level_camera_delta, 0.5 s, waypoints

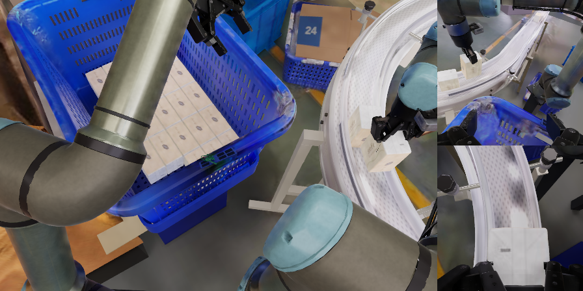R 438 734 400, 1 97 -24, -100 -1 -8, 52. L 36 474 488, 58 65 -49, -54 -14 -83, 87. Camera 987, 0 88 48, 100 0 0

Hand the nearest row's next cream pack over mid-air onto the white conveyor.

R500533500499500500483 L500500500500500500501
